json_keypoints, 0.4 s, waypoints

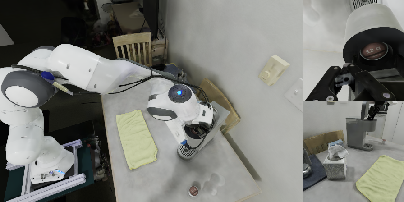R 704 -182 289, 42 2 -91, -6 100 0, 64. Camera 361 -472 954, 23 61 -76, 93 -36 0
{"arm": {"points": [654.0, -184.7, 398.3, 706.7, -223.6, 289.4, 701.8, -139.8, 289.4]}}

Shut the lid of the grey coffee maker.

{"arm": {"points": [646.4, -185.9, 422.9, 700.7, -222.9, 314.7, 696.0, -142.8, 314.7]}}
